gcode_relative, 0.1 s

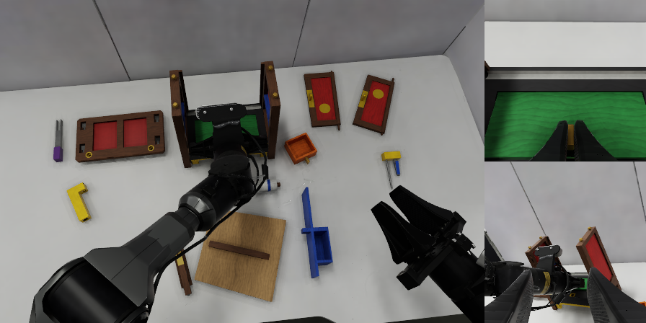R 262 -202 302, 84 55 1, 51 -76 -40, 40. L 491 3 90, 72 1 -69, 2 -100 1, 5. Camera 156 6 760, 37 -4 -93, -9 -100 1

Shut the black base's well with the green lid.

T1 G91 G1 X0.0 Y0.0 Z0.0 A0.0 B0.0 C0.0 S40.0
T2 G91 G1 X-0.5 Y-0.5 Z-0.3 A0.1 B-0.2 C-0.1 S0.0
